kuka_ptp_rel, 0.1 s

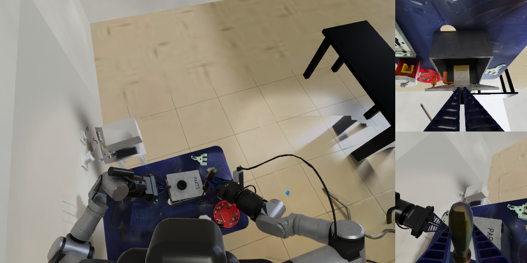R joints -52 -85 87 -125 94 25 106, 376 -98 263, 62 75 -23, 51 -61 -61, 32. L joints -19 40 -13 -111 68 77 -48, 355 102 151, 16 -56 -81, 96 28 -1, 8. Camera 73 -40 1272, 46 0 -89, 1 -100 1

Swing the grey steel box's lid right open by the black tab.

R: PTP_REL {A1 0.02, A2 -1.45, A3 0.05, A4 -1.94, A5 -6.85, A6 -1.21, A7 -3.02}
R: GRIP(0.0)
L: PTP_REL {A1 -1.49, A2 -0.08, A3 -0.09, A4 -0.86, A5 -0.01, A6 1.11, A7 -2.03}
L: GRIP(0.0)
